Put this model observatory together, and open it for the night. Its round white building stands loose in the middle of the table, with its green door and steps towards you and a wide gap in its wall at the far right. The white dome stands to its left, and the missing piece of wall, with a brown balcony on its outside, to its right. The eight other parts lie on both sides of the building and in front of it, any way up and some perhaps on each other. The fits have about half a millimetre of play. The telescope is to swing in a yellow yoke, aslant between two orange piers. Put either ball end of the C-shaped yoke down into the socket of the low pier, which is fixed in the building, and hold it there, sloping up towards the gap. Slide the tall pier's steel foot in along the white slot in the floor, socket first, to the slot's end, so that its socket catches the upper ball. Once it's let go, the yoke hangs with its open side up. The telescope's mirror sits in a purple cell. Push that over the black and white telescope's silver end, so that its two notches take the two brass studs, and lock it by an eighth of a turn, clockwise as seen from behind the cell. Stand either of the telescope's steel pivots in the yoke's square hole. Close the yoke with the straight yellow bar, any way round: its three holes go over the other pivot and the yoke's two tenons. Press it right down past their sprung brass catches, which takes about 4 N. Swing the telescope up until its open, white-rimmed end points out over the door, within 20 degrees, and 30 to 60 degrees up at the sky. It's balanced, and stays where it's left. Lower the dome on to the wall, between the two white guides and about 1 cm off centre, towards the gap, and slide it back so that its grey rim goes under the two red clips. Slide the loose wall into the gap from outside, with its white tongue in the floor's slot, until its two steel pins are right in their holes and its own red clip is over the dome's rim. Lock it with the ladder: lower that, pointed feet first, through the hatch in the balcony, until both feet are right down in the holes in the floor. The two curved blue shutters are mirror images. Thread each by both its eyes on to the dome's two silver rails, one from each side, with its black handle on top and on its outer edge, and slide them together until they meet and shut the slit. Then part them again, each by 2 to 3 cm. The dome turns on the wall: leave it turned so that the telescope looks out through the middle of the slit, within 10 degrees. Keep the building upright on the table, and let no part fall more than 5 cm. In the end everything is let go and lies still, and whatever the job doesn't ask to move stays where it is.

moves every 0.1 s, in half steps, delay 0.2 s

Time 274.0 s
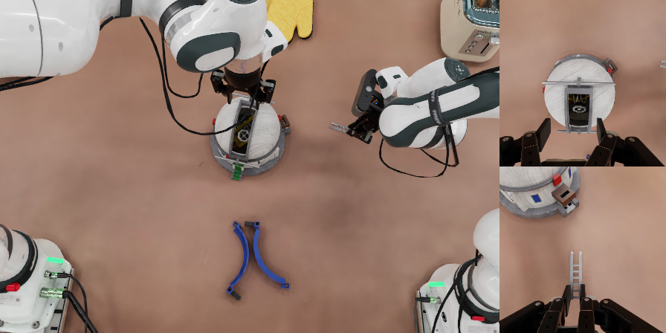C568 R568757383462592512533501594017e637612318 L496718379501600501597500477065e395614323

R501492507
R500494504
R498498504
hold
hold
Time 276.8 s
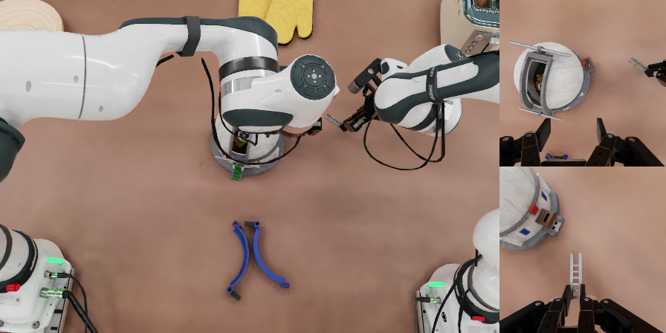C568 R563754385457590506560524576017e637612318 L518717359495597524600505499065e409619317

R467490509475526520490 L552596497526480503500
R469492510475526520490 L547598498526480503500
R476494510481518517490 L537572504520486502500
R476496510482518515490 L535574508520486502500
R476496507480520516490 L533576511522486501500
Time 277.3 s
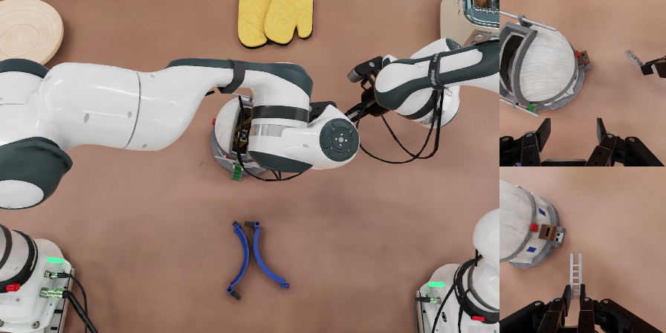C568 R558752385450586500570541559017e639614320 L527735354490593537599505513065e422629315

R473496508477524517490 L531588510525484500500
R477496508482518515490 L527574508521488500500
R474496511478520515490 L527580506521488500500
R469496510472524517490 L528584507523486499500
R471496511475522516490 L525570512521488500500
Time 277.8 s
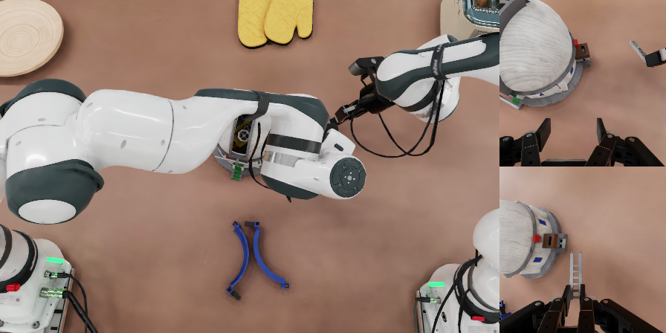C568 R555751386445583497574550545017e641615322 L530748352487589545597503522065e430638312

R467496514472524517490 L525564509521490500500
R465494513468528517490 L524556511518492501500
R461494513463532518490 L520536513515494502500
R460494514458534518490 L516522516511496501500
R460494514456534517490 L514512517509498500500
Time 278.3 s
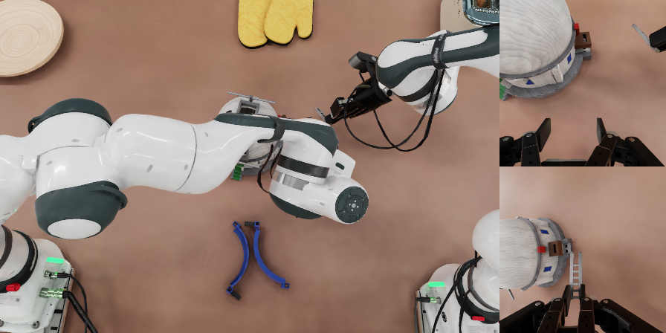C568 R552750386440580492576560526017e641617324 L532758351485585551596500529065e435646310

R460494514456534517490 L509508516508500502500
R462494515456532517490 L507508516508500502500
R462496515455532516490 L507510513508500502500
R462496515453530515490 L506512510506500501500
R464496516454530513490 L506512506
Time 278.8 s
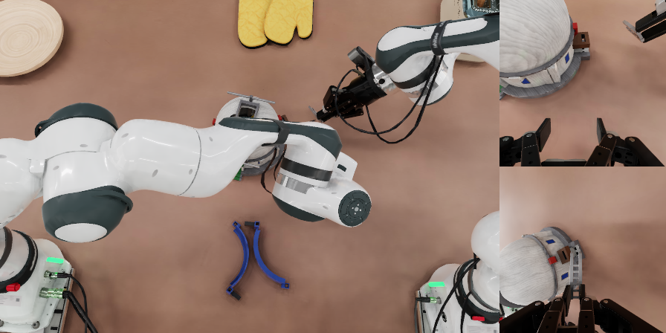C568 R545747387432572485573567490017e642620328 L533760352484583553595499530065e437649309

R464496516452530512490 L504508502
R464498516452530512490
R464498516450528511490
R464500516450526511490 L499494502
R464500516450526509490 L497494501
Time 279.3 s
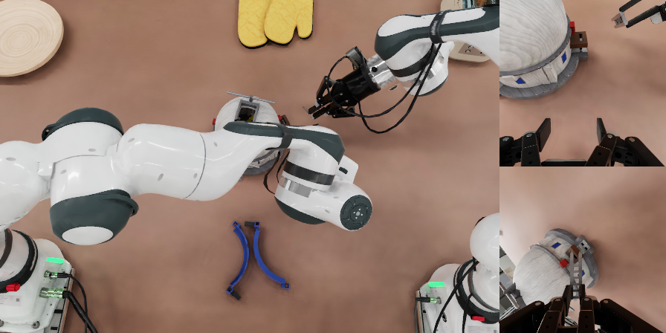C568 R539744388426563478566562458017e641624333 L534762353484582555595499530065e438651309

R465500517450526509490 L497496501
R465500517450524509490 L496498498
R466500516448524508490 L496498498
R468502517448524508490 L496498498
R467504518447522505490 L496498498
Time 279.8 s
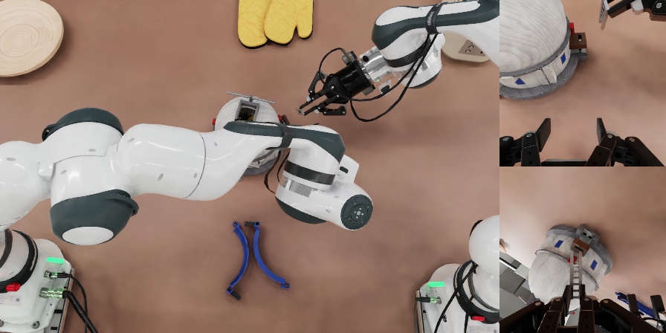C568 R533742389421555472557548433017e641627337 L534761353484582555595499530065e438652309

R478508515462516507490e500540534 L496498498
R478508515465514506490 L496498498
R481508514466514504490 L496498498
R482508513466514504490 L496498498
R482508513466512504490 L496498498
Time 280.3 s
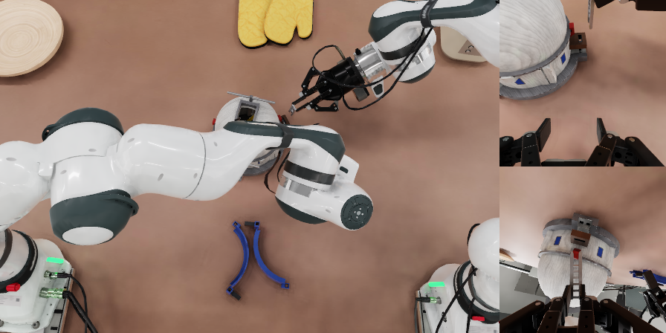C568 R528740391417545466548525416017e639632341 L534761353484582555595499530065e438652309

R482510513466512504490 L496498498
R486512513470510504490 L496498498
R489514512475510504490 L496498498
R491516511479508505490 L496500498
R496516511485508503490 L496500498
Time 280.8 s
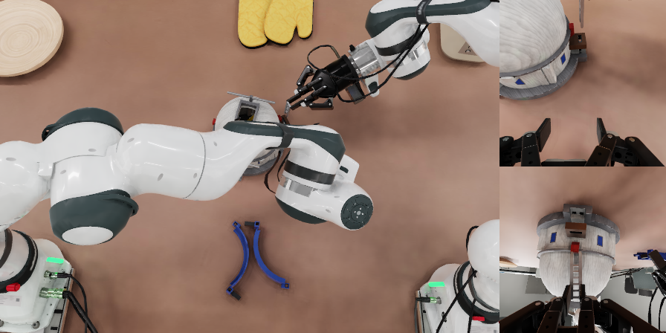C568 R524738391416539463544508410017e637634343 L534761353484582555595499530065e438651309

R499516511489506503490
R500516509494504503490
R501516507495504504490
R503518506495504504490
R503518506495504504490
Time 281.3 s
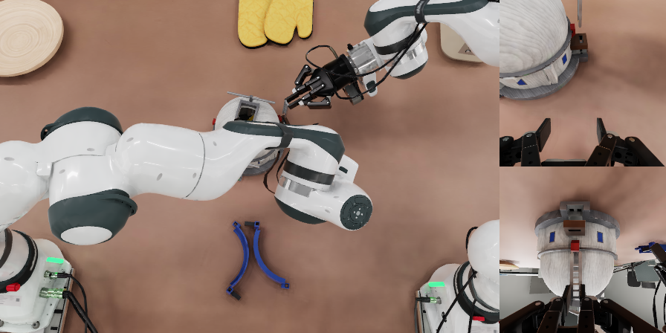C568 R523738392415537462542503409017e637636345 L534761353483582555595499530065e438651309

R503516506495504504490
R501512507
R500506504
hold
R502496501
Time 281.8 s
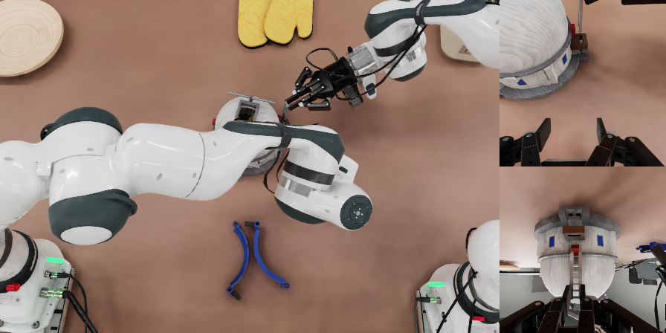C568 R523740392414535462541501409017e638638346 L534761353483582555595499530065e438651309

R502494501
R501494498
R502496496
R502498496
R502500496
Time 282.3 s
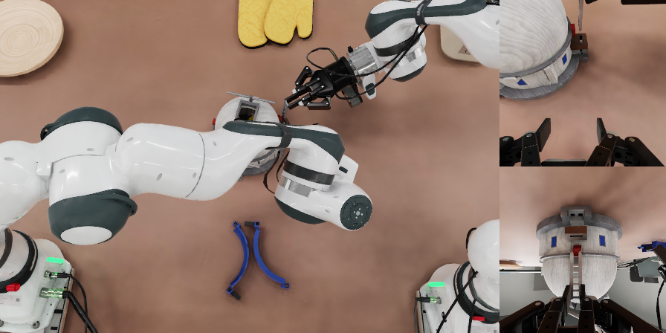C568 R523740393414534463540501408017e639639347 L534761353483582555595499530065e438651309

R503500495
R503502495
R503502495
R505502496
R505502496
R503502495
R503502495
R503500495
R502498496
hold
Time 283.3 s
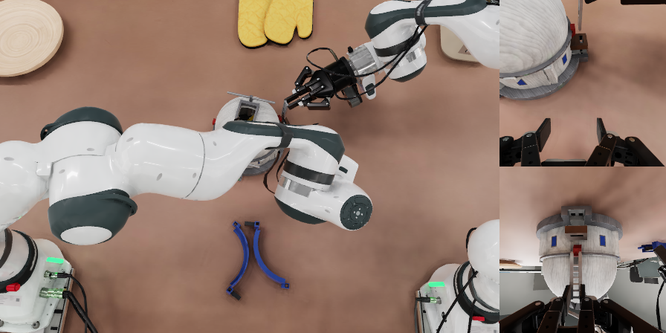C568 R523740393414534463540502408017e639639347 L534761353483582555595499530065e438651309

hold
hold
hold
hold
hold
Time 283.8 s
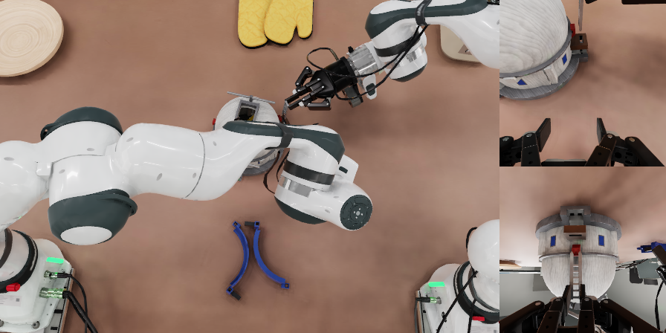C568 R523740393414535463540502408017e639639346 L534761353484582555595499530065e438651309

hold
R499504502
R501506503
R501510503499500497490
R498516504
R499520502
R499524502
R497528501
R496530503
R495530502
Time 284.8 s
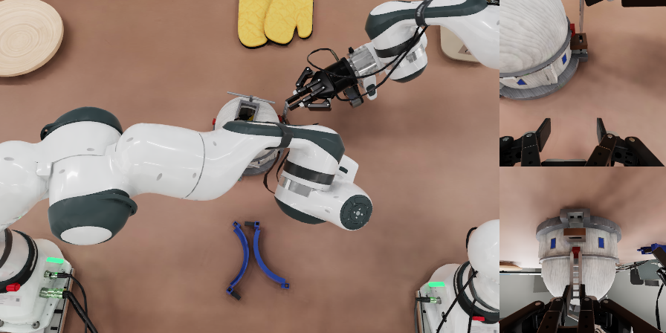C568 R524741393414536464540502408017e639638346 L534761353484582555595499530065e438651309

R492528502
R492526502
R491526504
R491524504
R491524504
